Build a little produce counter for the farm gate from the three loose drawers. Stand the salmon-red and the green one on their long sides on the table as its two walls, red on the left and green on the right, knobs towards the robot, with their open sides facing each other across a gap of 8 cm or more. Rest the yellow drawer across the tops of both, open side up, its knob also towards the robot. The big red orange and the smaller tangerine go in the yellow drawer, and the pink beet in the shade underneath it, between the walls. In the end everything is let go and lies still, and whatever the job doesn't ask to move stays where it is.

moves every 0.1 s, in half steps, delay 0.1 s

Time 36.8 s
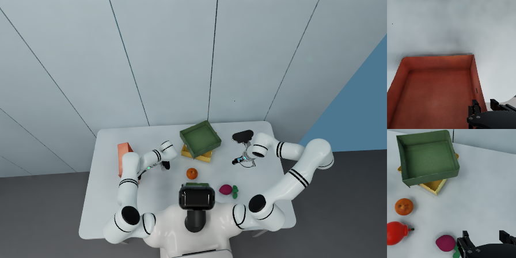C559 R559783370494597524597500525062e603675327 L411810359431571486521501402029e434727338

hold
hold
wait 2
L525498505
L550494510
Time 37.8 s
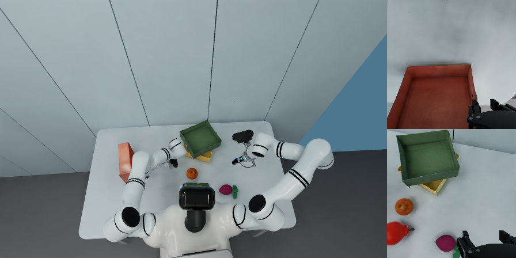C559 R559783370494597524597500525062e603675327 L423809361433573486521500402029e444727339

L571508493503502479500
L567506493504500477500
L566508490504500477500
L564508489504500477500
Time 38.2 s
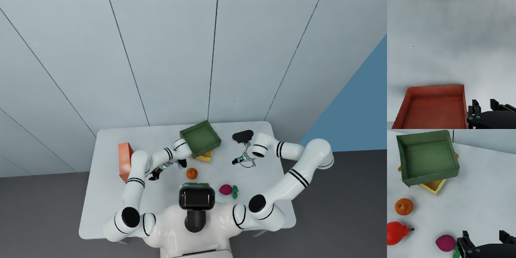C559 R559783370494597524597500525062e603675327 L439811360445582489520500402029e444726339

L567510488503500474500
L566510490503500474500
L564510489505498475500
L567510488503500474500
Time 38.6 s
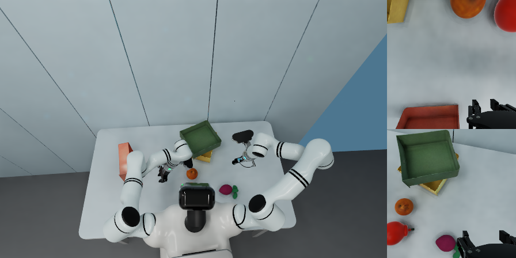C559 R559783370494597524597500525062e603675327 L453813357460591491520500402029e441726339

L567510488502500476500
L568508491502498476500
L569508489502500476500
L570508488502500476500e494524487
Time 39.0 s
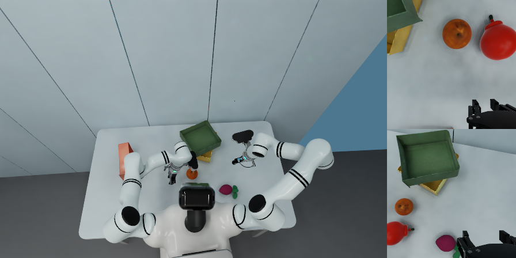C559 R559783370494597524597500525062e603675327 L466814355476597494521498402029e439728338

L572508489502500476532e496526486
L569510489502500476532
L571508490502500476521
L571508490500498477500
